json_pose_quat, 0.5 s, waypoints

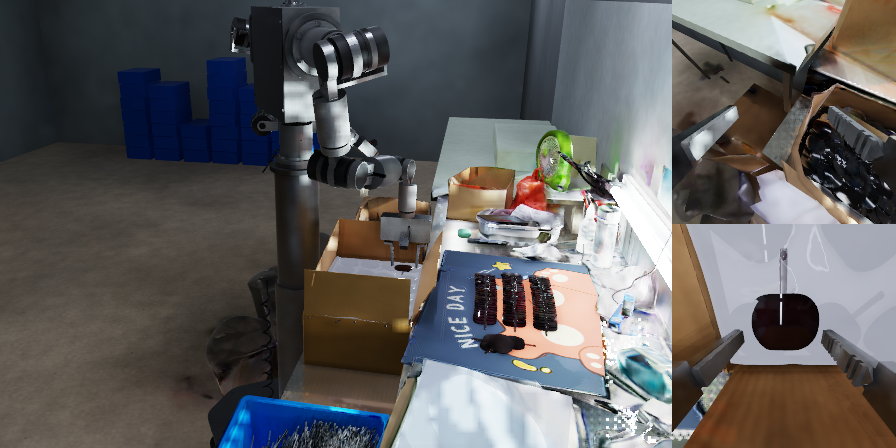R 276 -250 161, 0 1 -100, -83 55 0, 66. L 509 433 291, 75 1 -67, -1 -100 -3, 78. Base. Camera -556 -1800 923, 34 87 -34, 93 -37 0
{"right": {"position": [0.276, -0.250, 0.161], "rotation": [0.002, -0.472, 0.882, 0.002], "gripper": 0.066}, "left": {"position": [0.509, 0.433, 0.291], "rotation": [0.011, -0.912, 0.009, -0.409], "gripper": 0.078}, "base": [0.000, 0.000, 0.000]}

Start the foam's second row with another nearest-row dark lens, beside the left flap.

{"right": {"position": [0.278, -0.248, 0.186], "rotation": [0.005, -0.472, 0.882, 0.004], "gripper": 0.067}}
